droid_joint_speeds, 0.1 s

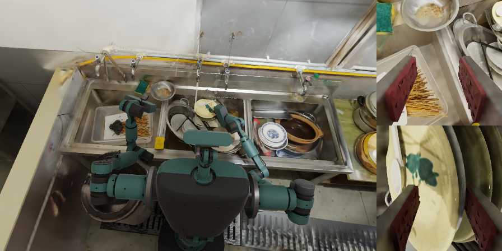R joints 154 -107 64 57 12 -54 -100, 599 -92 171, 56 47 -68, -52 -45 -73, 33. L joints -143 -104 110 -127 5 123 0, 504 304 400, 58 -20 -79, -34 -94 -1, 32. Camera -175 50 1464, 46 2 -89, 7 -100 2

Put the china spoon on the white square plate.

[-0.05, 0.02, 0.03, 0.00, 0.01, 0.08, -0.03, 0.76, 0.00, 0.00, 0.00, 0.00, 0.00, 0.00, 0.00, 0.64]
